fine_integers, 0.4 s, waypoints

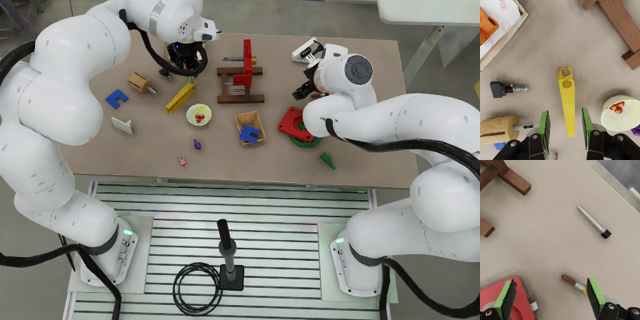R 475 -220 109, 48 17 -86, 62 -76 19, 88. L 501 179 93, -15 11 -98, -58 -82 0, 45. Camera -204 -17 1076, 38 0 -92, 4 -100 1
47466,-22014,10883,28205,10840,8220,8760,50107,17917,9305,-29281,9305,2775,4498

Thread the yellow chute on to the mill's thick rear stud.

47466,-22013,10883,28205,10841,8220,8760,50399,17344,9399,-29020,9251,3984,3847
